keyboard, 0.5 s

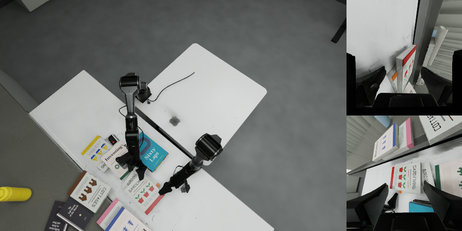R -194 1031 109, 1 69 -73, -67 55 51, 87. L -49 1126 34, -75 43 -51, -29 -90 -33, 86. Camera 1181, 0 92 39, 100 0 0

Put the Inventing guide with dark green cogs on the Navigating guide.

R> a9 r4 w52 k6 e6 l8 x7
